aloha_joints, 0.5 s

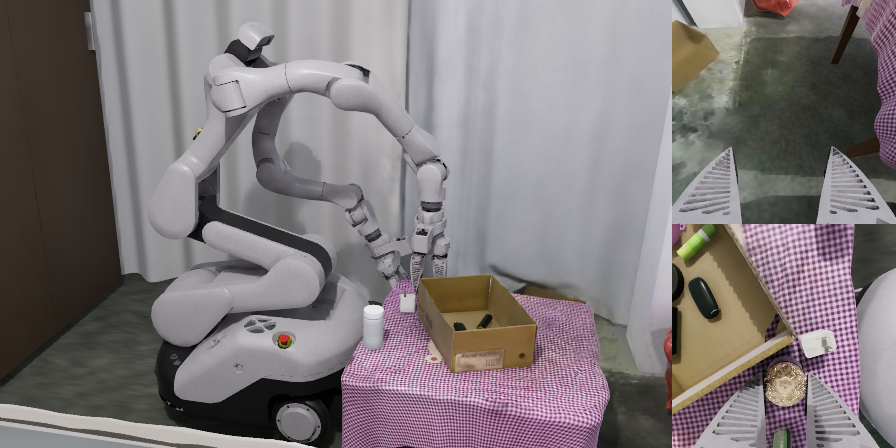R joints 56 0 -153 -73 -89 31 -30, 523 -97 49, 1 0 -100, -99 17 -1, 54. L joints 67 1 1 -102 1 55 0, 433 230 -143, 50 1 -86, -2 -100 -2, 119. Base. Camera 682 -1845 878, -22 91 -34, 97 24 0
[1.167, 0.009, 0.015, -1.788, 0.014, 0.965, 0.000, 0.99, 0.972, 0.000, -2.673, -1.278, -1.555, 0.534, -0.516, 0.45, 0.000, 0.000, 0.000]

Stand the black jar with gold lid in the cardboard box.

[1.167, 0.009, 0.015, -1.788, 0.014, 0.965, 0.000, 0.99, 0.977, -0.002, -2.671, -1.285, -1.550, 0.541, -0.511, 0.40, 0.000, 0.000, 0.000]
